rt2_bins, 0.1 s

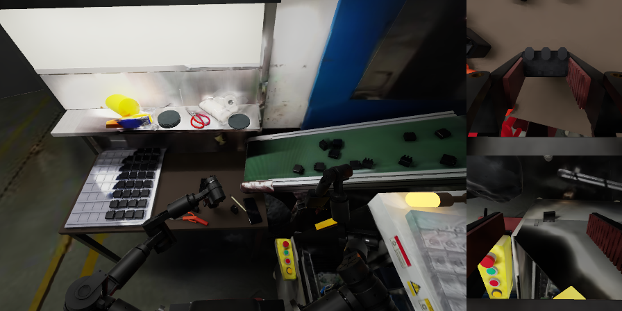R 438 -433 106, 0 0 -100, 2 -100 0, 86. L 535 87 62, 19 6 -98, 26 -97 -1, 41. Camera -59 -26 1216, 64 -1 -77, -3 -100 -1

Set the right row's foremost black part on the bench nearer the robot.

0 128 128 128 128 128 128 0 127 127 128 128 128 128 147
